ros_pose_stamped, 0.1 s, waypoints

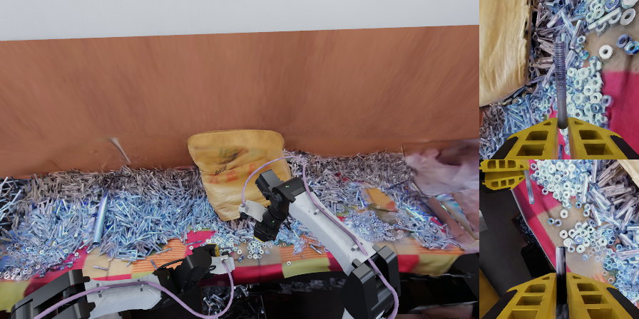R 278 -70 486, -6 31 -95, 92 -35 -17, 8. L 256 76 390, 76 -36 -54, -64 -27 -72, 7. Camera -63 -19 1189, 69 3 -73, 6 -100 1
right_pose: {position: {x: 0.2777, y: -0.0699, z: 0.4861}, orientation: {x: -0.820, y: -0.551, z: -0.063, w: 0.145}}
right_gripper: {position: 0.0081}
left_pose: {position: {x: 0.2556, y: 0.0763, z: 0.3905}, orientation: {x: -0.651, y: 0.590, z: -0.457, w: 0.137}}
left_gripper: {position: 0.0073}

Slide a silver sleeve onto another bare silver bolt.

right_pose: {position: {x: 0.2727, y: -0.0609, z: 0.4878}, orientation: {x: -0.826, y: -0.545, z: -0.033, w: 0.137}}
right_gripper: {position: 0.0000}
left_pose: {position: {x: 0.2698, y: 0.0624, z: 0.4169}, orientation: {x: -0.625, y: 0.546, z: -0.535, w: 0.157}}
left_gripper: {position: 0.0000}
